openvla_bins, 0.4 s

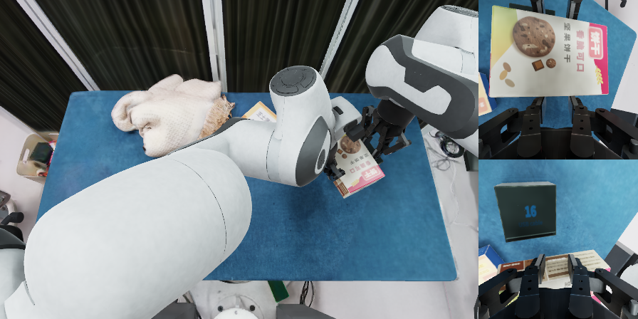R 322 -28 731, -13 65 75, 42 72 -55, 30. L 209 22 707, 40 43 81, 42 70 -57, 30. Camera 874, 0 -37 -93

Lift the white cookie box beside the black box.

168 114 135 128 129 128 90 168 114 135 129 129 129 90
